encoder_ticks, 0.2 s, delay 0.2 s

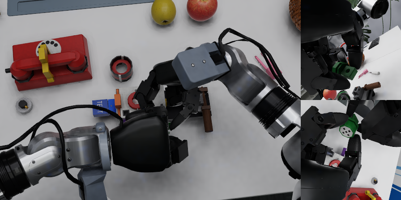R joints -50 -32 47 18 19 7 53, 230 -6 163, -86 27 -44, 39 90 -21, 26, tips 4 67 127, 3 101 123, -41 42 60. L joints -44 63 -63 -30 62 -16 19, 205 2 152, 46 -29 -84, 34 93 -14, 22, tips 6 -69 118, 2 -104 124, -40 -49 61. Camera 54 30 776, 34 -3 -94, -8 -100 0
1478,1687,2579,2247,2264,2124,2652,26,4,67,127,3,101,123,-41,42,60,1547,2762,1331,1709,2750,1868,2262,22,6,-69,118,2,-104,124,-40,-49,61

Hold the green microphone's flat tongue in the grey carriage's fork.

1478,1699,2581,2301,2250,2076,2657,12,4,66,128,3,101,123,-41,42,60,1546,2787,1342,1680,2731,1869,2253,34,5,-66,119,2,-106,125,-40,-49,61
